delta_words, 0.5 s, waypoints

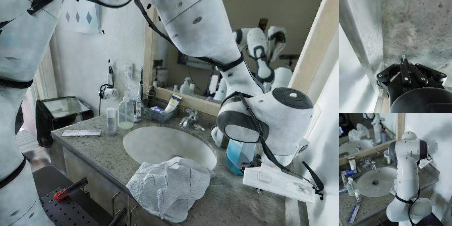R 334 384 395, 26 93 27, -89 13 43, 8. Camera 403, 4 39 92, 99 -11 0

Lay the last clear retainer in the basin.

R left 68 up 90 near 39 cw 5 tipleft 1 close 8
